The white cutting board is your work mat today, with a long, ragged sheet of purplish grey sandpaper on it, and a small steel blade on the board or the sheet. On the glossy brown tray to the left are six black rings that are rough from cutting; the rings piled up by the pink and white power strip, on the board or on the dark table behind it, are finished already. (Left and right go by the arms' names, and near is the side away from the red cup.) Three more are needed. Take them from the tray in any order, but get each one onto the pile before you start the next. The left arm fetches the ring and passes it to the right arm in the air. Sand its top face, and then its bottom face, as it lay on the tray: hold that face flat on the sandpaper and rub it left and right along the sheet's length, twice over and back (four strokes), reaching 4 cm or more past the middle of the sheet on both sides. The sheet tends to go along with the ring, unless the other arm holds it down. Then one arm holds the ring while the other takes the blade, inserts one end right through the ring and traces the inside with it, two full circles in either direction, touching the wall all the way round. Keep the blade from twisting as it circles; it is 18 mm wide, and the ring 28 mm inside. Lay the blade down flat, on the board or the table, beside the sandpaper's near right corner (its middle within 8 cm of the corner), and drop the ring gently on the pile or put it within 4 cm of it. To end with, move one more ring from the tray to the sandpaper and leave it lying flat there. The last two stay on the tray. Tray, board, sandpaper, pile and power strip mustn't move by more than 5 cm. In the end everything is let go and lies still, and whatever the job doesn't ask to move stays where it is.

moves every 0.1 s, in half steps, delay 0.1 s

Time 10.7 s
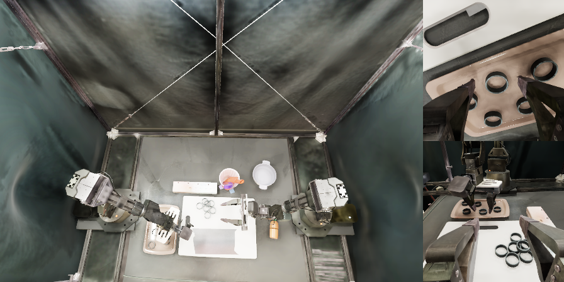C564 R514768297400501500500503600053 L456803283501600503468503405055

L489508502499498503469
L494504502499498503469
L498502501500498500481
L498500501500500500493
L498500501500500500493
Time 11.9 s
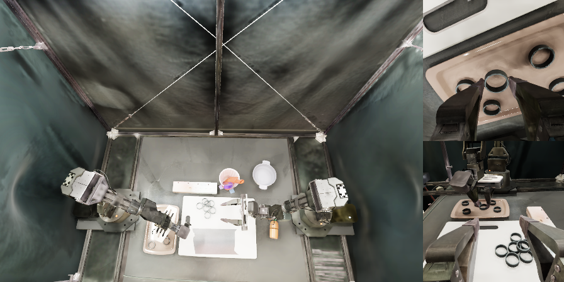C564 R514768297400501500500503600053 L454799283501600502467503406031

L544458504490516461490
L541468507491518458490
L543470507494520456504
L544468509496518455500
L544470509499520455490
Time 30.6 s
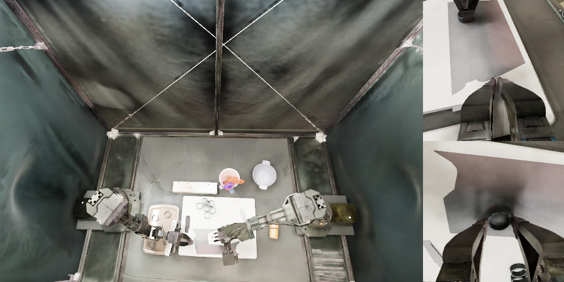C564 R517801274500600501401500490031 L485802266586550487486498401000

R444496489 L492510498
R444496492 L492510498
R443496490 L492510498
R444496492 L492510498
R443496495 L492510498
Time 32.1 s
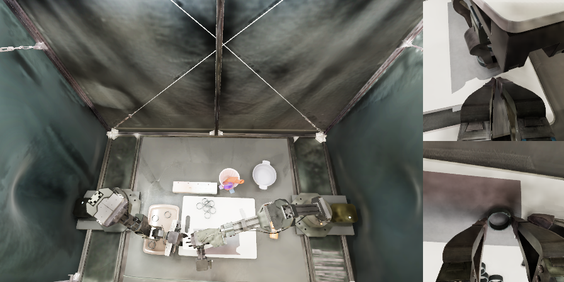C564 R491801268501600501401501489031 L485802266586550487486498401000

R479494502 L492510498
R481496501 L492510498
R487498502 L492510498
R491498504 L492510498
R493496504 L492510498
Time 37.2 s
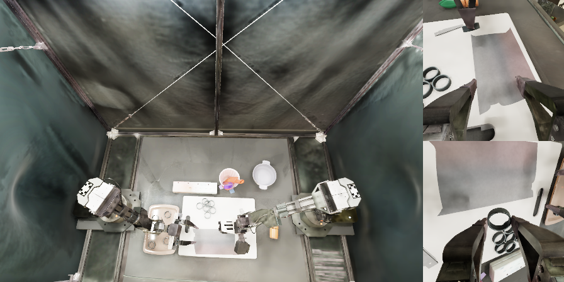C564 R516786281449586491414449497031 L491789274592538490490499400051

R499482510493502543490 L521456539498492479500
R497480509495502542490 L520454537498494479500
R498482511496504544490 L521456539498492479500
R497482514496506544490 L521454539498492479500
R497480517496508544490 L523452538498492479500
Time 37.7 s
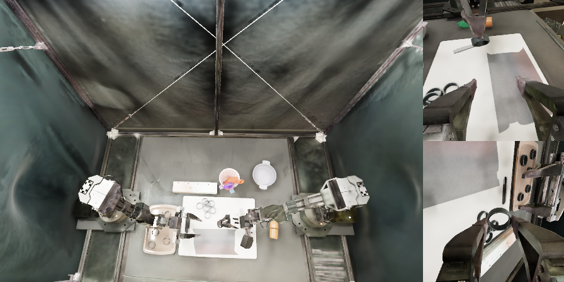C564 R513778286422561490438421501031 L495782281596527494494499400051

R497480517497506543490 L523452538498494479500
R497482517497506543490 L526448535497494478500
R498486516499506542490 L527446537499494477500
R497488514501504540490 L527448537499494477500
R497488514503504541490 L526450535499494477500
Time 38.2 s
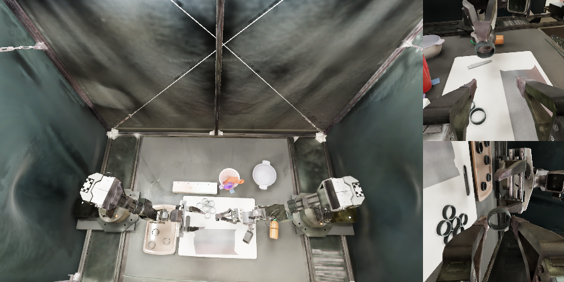C564 R510770292404529495471404505031 L500775288599515498498498400051

R496486515503506541490 L526454535498494479500
R499492510502504532490 L523460530499494481500
R503496505502502525490 L520466525499494484500
R506508498501500512490 L511474517499496488500
R509514492 L507482510500498493500
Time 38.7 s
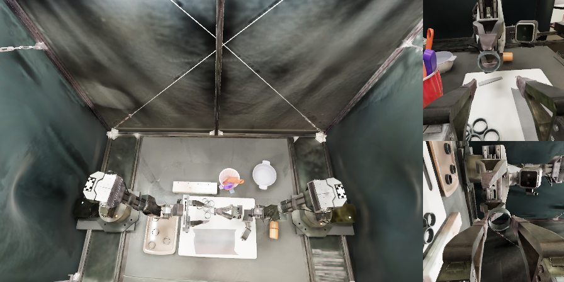C564 R508764297400500501500400502031 L504768293600504501501498400051

R508518487 L504486507
R508520487 L504486507
R508520487 L503488508
R508520487 L503488508
R506516491 L503488505
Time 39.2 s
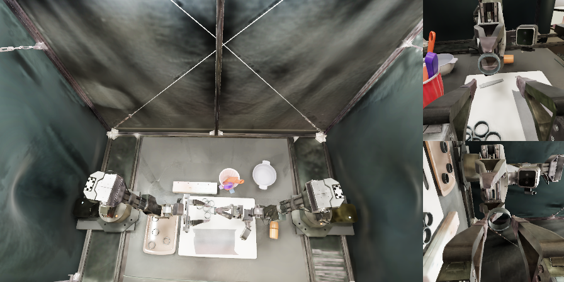C564 R509764297400499501501400502031 L504767294600503501501498400051

R505510489 L502492503
R503506491 L501492502
R501504494 L501494502
L500494500
hold
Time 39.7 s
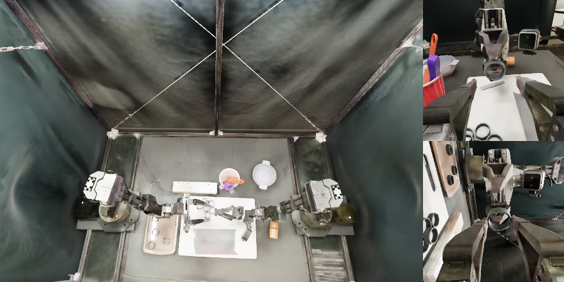C564 R509766296400501500499400502031 L505766294600502501501498400051

hold
hold
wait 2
L510502501
L517502500
L523504502
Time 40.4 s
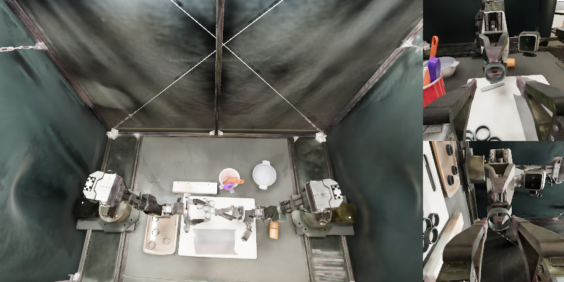C564 R509766296400501500499400503031 L506765294600501501501497400051

L514508500
L513510498
L514512500
L519510499
L520510501
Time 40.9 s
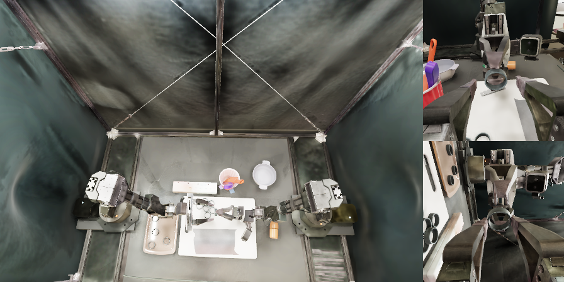C564 R509766296400501500499400503031 L509765294600500501501497400051

L514510500
L507510500
L503510501
L503510501
L503510501
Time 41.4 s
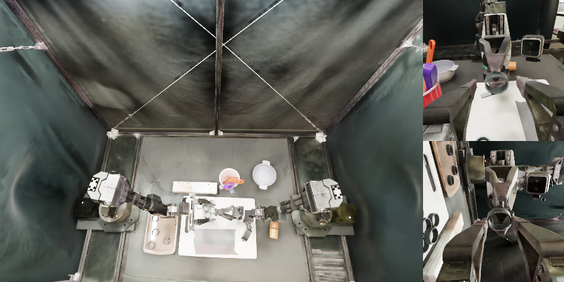C564 R509766296400501500499400503031 L511765295600500501501497400051

L502508499
hold
hold
hold
hold
L500500500500500500463
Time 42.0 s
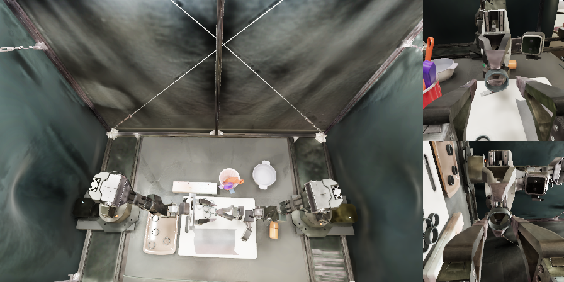C564 R509766296400501500499400503031 L511766295600501501501497400051

L500500500500500500463
L500500500500500500475
L500500500500500500484
L500500500500500500484
L500500500500500500484
R502500499500500500514
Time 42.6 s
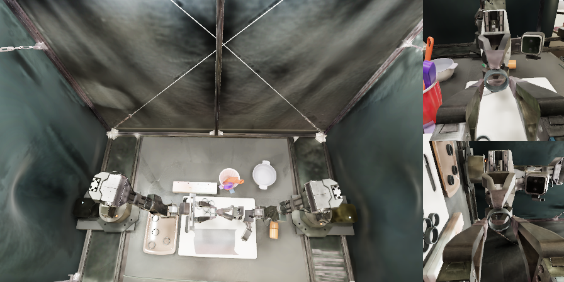C564 R509766296400501500499400503031 L511766295600501501501498400031

R502500499500500500513
R500500500500500500510
hold
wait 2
R512500499
R524500500
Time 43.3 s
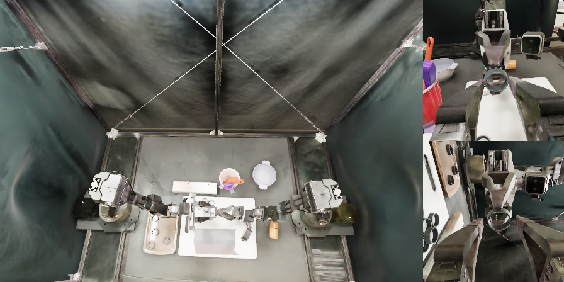C564 R509766296400501500499400503042 L511766295600501501501497400031

R542500498496500501500 L499502498503500505490
R554498495493500500500 L497506495508502509490
R545504484481498496500 L493510490517506518490
R530512477470498491500 L492510484524508522490
R520520472463498488460 L488516479528512527490
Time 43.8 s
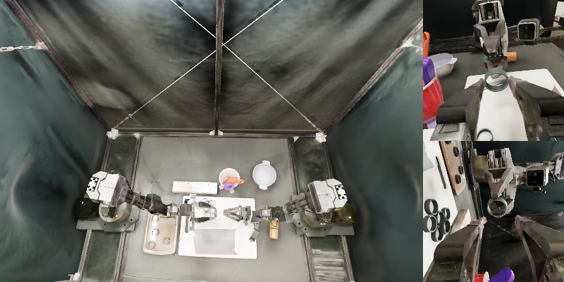C564 R518768296400503500497401510042 L511769294600510500500504400031

R516526470459498486460 L486518476530514530490
R515530468457498483472 L485518474532518529490
R516530470457500483492 L488518475532518529490
R516528470457502483500 L488518475531520528490
R517530467457502483500 L489516473529520529490
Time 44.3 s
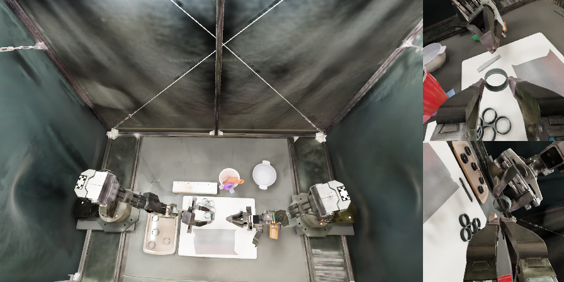C564 R521775290401514497486410542000 L507776290594533495485526405031

R515530468459504482500 L489516473531522528490
R516530470459504482500 L489516476529524526490
R516530470459504482500 L489516476528524527490
R516528470457506483500 L490514478528524527490
R518530469459508482500 L490514475527526525490
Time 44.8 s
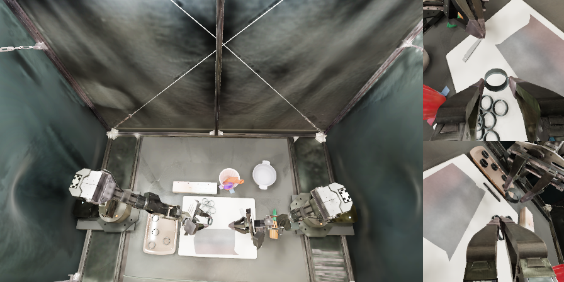C564 R524782284404526494477432569000 L504783286582556490462542418031

R518534469461508481500 L490512475525526527490
R517534467461508481500 L489512476523526528490
R518536469459510479500 L489514476525526527490
R518536469461510478500 L488518479526528528490
R515536468462512480500 L491520480528532527490
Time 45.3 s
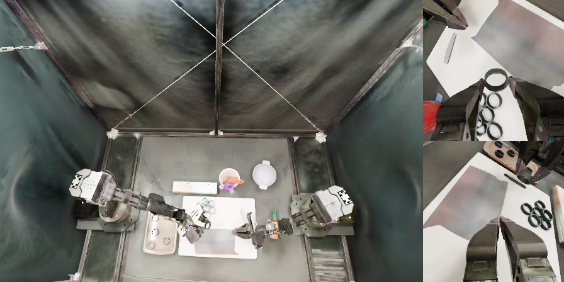C564 R528790278408538491475462589000 L501787282566574487438545436031

R512534468462512480500 L489520481523530528490
R513532465462514480500 L490520478522530529490
R509530467466514482500 L488518479520530530490
R509530467467512483500 L488518479519532528490
R506528477478508488500 L488518479519530528490
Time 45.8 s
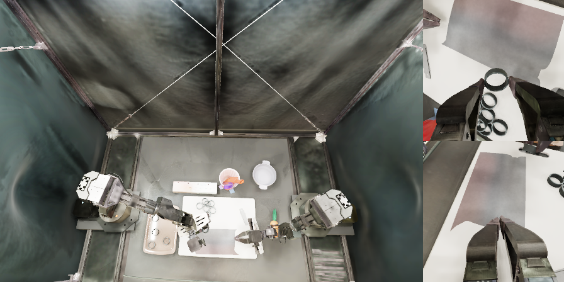C564 R532798272413549488483493598000 L498793278545589489416538462031

R502524484488504493500 L487516477517530529490
R498522489 L490516478517532529490
R496518491 L491514480516534530490
R496514491 L489514481516534530490
R500516493 L489514481516532530490
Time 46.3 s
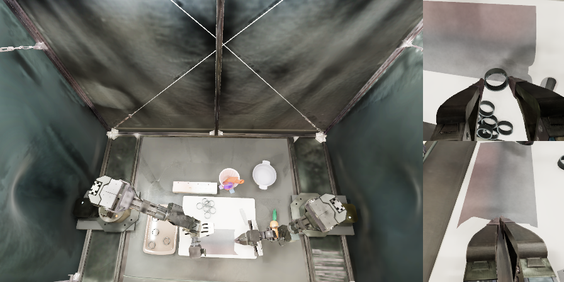C564 R532802270414550488487502599000 L495797275521598494403520488031

R503516493 L489514481512530528490
R506514494 L488512482511528527490
R506514494 L491512487508520519490
R506514494 L496512491504512509490
R504514495 L498508494502506503490
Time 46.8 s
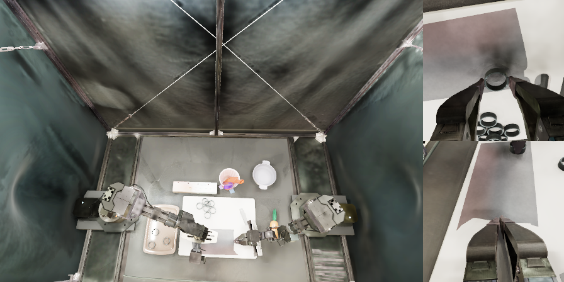C564 R531802270414549487487503599000 L492802273501600500400501508031

R506514494 L499508496
R506514494 L501508494
R507514496 L503506493
R507514496 L500506493
R507514496 L500510493
R507514496 L501510494
R507514496 L501508494
R507514496 L501508494
R507514496 L501508494
R507514496 L501508494
R507514496 L501508494
R507514496 L501508494
R507514496 L501508494
R507514496 L501508494
R507514496 L501508494
R507514496 L501508494
R507514496 L501508494
R507514496 L501508494
R507514496 L507502493
R507514496 L512498492
R507514496 L528496491
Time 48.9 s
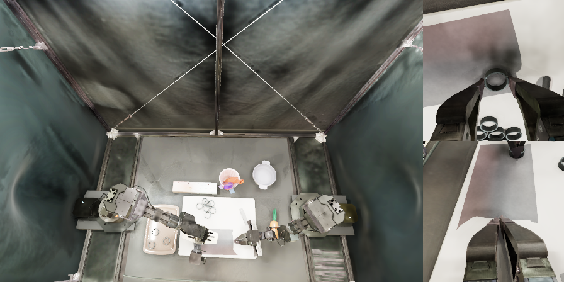C564 R531802270414549487487503599000 L492804273500600501400500509031

R507514496 L537496490
R507514496 L545496489
R507514496 L549498491
R507514496 L550496493
R507514496 L552496494
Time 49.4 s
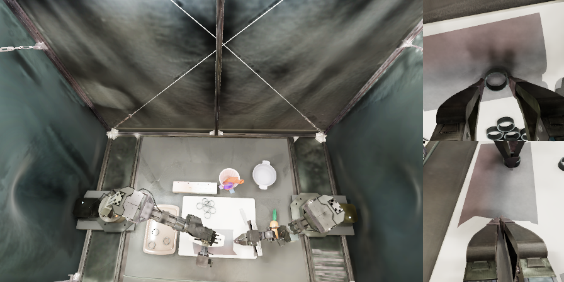C564 R531802270414549487487503599000 L500804271500600501400500510031

R507514496 L553496496
R507514496 L500500500500500500490
R507514496 L500500500
R507514496 L494498502
R507514496 L493500504
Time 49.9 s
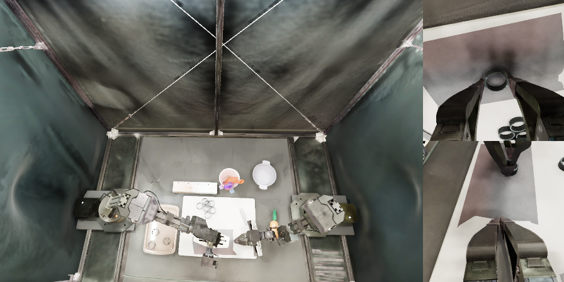C564 R531802270414549487487503599000 L504804270501600501401501510031

R507514496 L492498503
R507514496 L498498501
R507514496 L506498501499500503490
R507514496 L519496499
R507514496 L534496497
R507514496 L545496496
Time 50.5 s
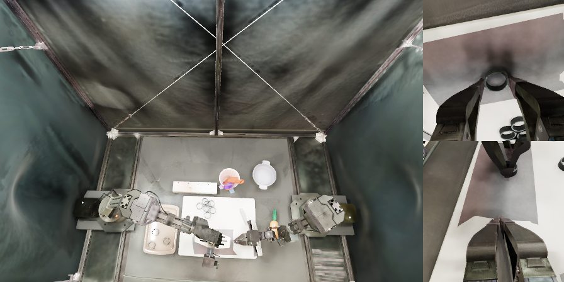C564 R531802270414549487487503599000 L506804269499600502401499511031

R507514496 L551496497
R507514496 L553496496
R507514496 L554496498
R507514496 L500500500500500500490
R507514496 L500500500
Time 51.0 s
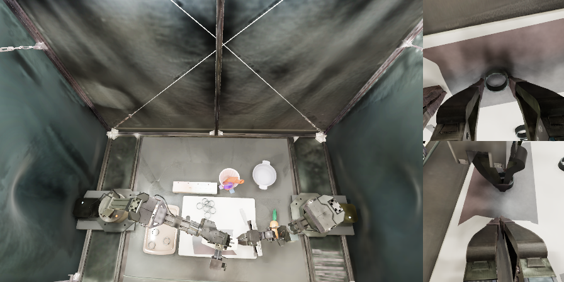C564 R531802270414549487487503599000 L513804268499600502401499511030

R507514496 L492498503
R507514496 L493498504
R507514496 L492500503
R507514496 L498498501501498504490
R507514496 L504498502498496504490
R507514496 L516498499
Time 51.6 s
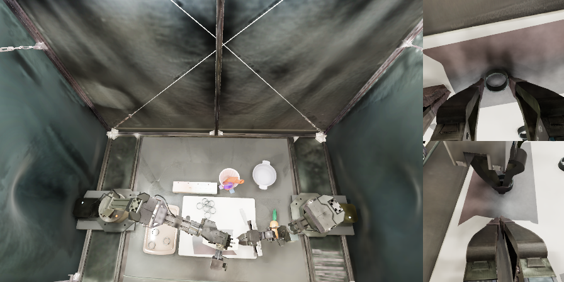C564 R531802270414549487487503599000 L514804268500600502401499511030

R507514496 L529496497
R507514496 L538496496
R507514496 L542496498
R507514496 L533496499
R507514496 L527496501
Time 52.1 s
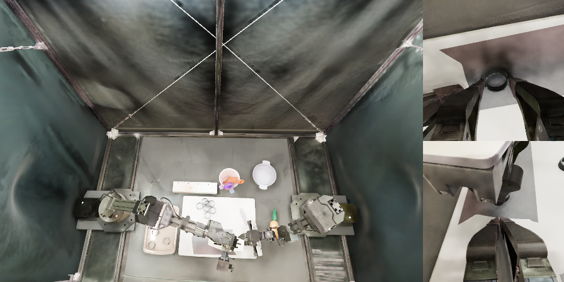C564 R531802270414549487487503599000 L520804267498600501400498510030

R507514496 L517498503
R507514496 L509498503
R507514496 L501500504
R507514496 L494502506
R507514496 L480504506
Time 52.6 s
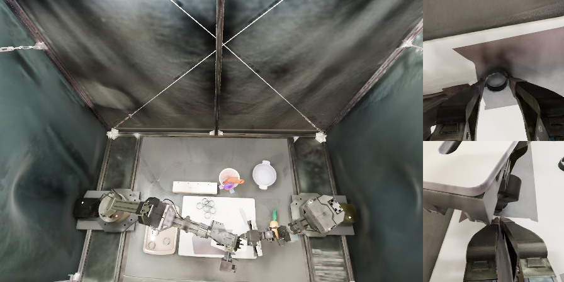C564 R531802270414549487487503599000 L522804266498600501400498509030

R507514496 L465504509
R507514496 L448504513
R507514496 L434506513
R507514496 L426506511
R507514496 L423506511502500506490
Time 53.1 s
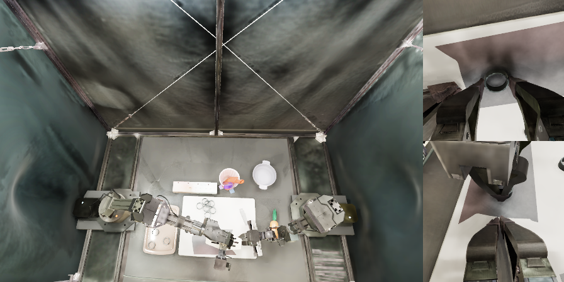C564 R531802270414549487487503599000 L516804268502600500400502509030

R507514496 L421506508502500506490
R507514496 L420506506502500506490
R507514496 L421506505502502506490
R507514496 L421504505
R507514496 L423504504
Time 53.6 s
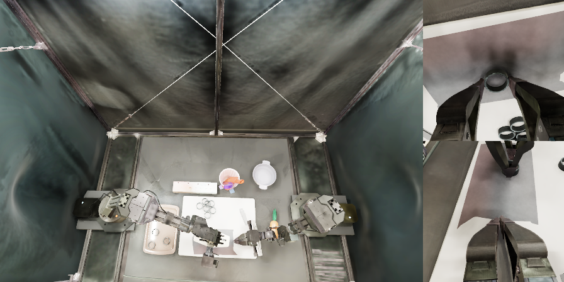C564 R531802270414549487487503599000 L504804270502600501400501510030

R507514496 L423504504
R507514496 L435504503
R507514496 L443504502
R507514496 L466500499
R507514496 L483496497
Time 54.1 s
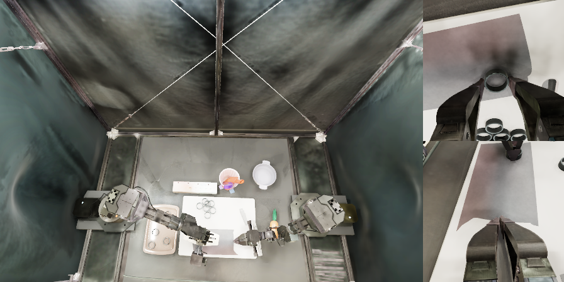C564 R531802270414549487487503599000 L493804272501600501401501510030

R507514496 L504496495
R507514496 L519496492
R507514496 L539494490
R507514496 L548494489
R507514496 L550496493
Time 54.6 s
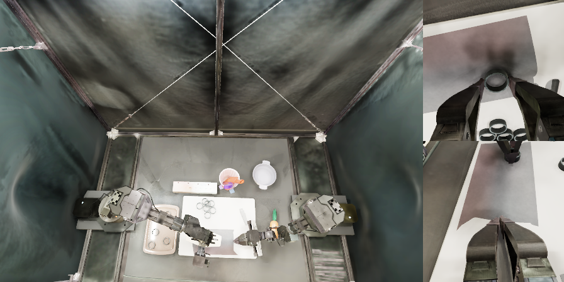C564 R531802270414549487487503599000 L496804271498600502401498510030

R507514496 L552494494
R507514496 L551496497
R507514496 L551496497
R507514496 L551496497
R507514496 L553494496
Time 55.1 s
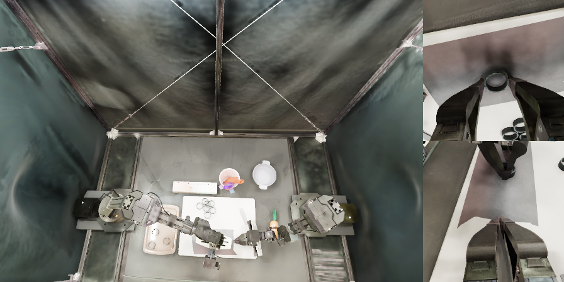C564 R531802270414549487487503599000 L507804268498600502401498510030

R507514496 L549496498
R507514496 L545496499
R507514496 L534496501
R506514494 L529496500
R506514494 L524496500
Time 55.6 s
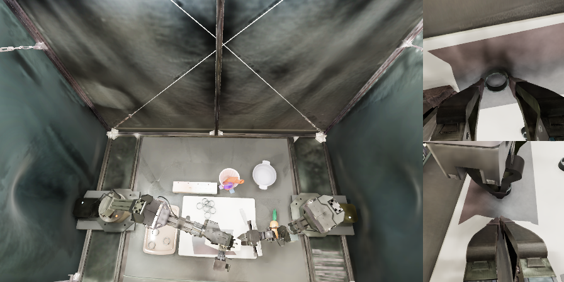C564 R531802270414549487487503599000 L516804267498600502401498510030

R507514496 L523496502
R507514496 L520496501
R507514496 L515496504
R507514496 L514496503
R507514496 L517496503
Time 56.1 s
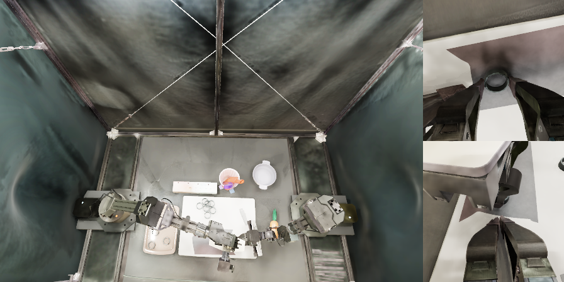C564 R531802270414549487487503599000 L520804267498600502401498510030

R507514496 L514496503
R507514496 L511496505
R507514496 L505498504
R507514496 L505498504
R507514496 L503498505
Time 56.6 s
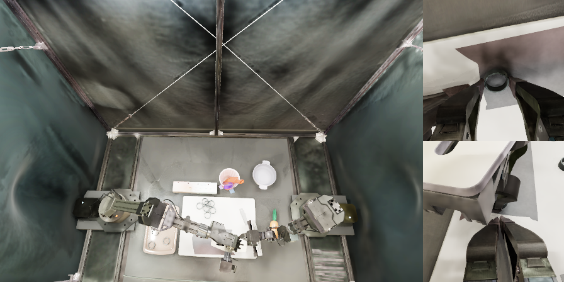C564 R531802270414549487487503599000 L522804266498600502401498510030

R507514496 L503498505
R507514496 L503498505
R507514496 L503498505
R507514496 L503498505
R507514496 L503498505
R507514496 L503498505
R507514496 L503498505
R507514496 L503498505
R507514496 L503498505
R507514496 L503498505
R507514496 L503498505
R507514496 L499500506
R507514496 L494500506
R507514496 L481502508
R507514496 L465504509
R507514496 L447504511
R507514496 L433504511
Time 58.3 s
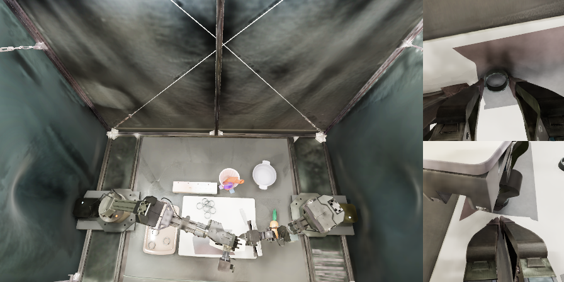C564 R531802270414549487487503599000 L521804267501600501401501510030

R507514496 L426504511
R507514496 L423506511
R507514496 L423504508
R507514496 L422504506
R507514496 L421504505
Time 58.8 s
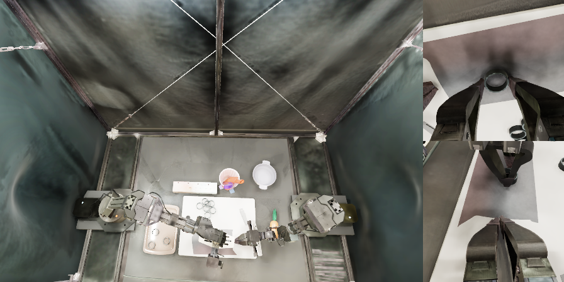C564 R531802270414549487487503599000 L509804270501600501401501510030

R507514496 L420506503
R507514496 L423504504
R507514496 L425504503
R507514496 L435504503
R507514496 L442504503
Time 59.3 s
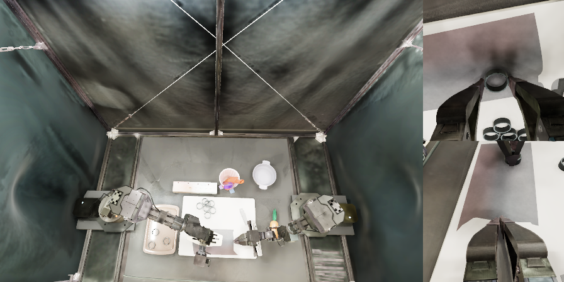C564 R531802270413549487487503599000 L496804271501600501401501510030

R507514496 L458502499
R507514496 L472504497
R507504496 L481492496
R507492496 L481480496
R508480497506496494500 L484466498498498497490
